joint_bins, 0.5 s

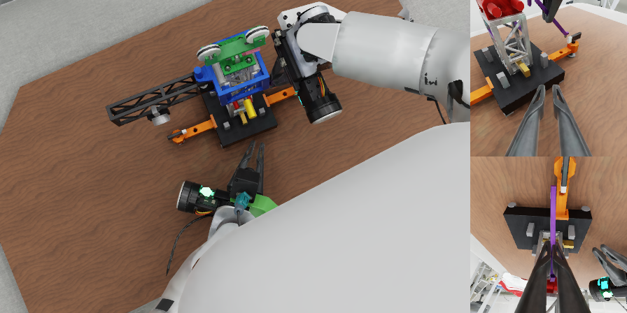R joints -75 -31 91 27 -128 -39 -38, 330 -108 96, 9 27 -96, -99 7 -8, 3. L joints -32 10 -74 28 -36 17 -15, 263 -44 63, 72 -64 -26, -67 -75 0, 9. Camera 151 45 817, 15 -8 -99, -45 -89 0

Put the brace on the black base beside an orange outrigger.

115 135 159 139 139 135 148 0 127 126 128 132 128 127 127 56
